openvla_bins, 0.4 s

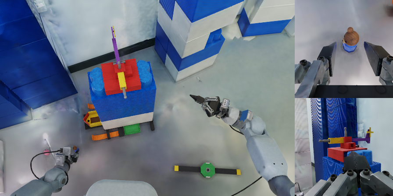R 184 -9 1085, -89 -44 -9, 40 -86 31, 0. L -424 304 1506, 2 -25 97, 100 5 -1, 42. Camera 1570, 2 -40 -92

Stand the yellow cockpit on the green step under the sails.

128 128 128 128 128 128 0 132 84 116 134 138 150 65
